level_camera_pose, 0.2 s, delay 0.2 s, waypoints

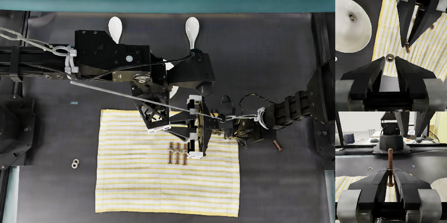R -16 698 164, -99 -12 1, 1 1 100, 4. L -35 635 195, 5 100 -1, 23 -2 -97, 13. Camera 797, -1 96 27, 100 1 0
R496674291401488501501501600004 L491659299505600499523498403013

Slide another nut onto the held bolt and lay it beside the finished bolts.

R496675291401488501501501600000 L492657294509600499510498401000
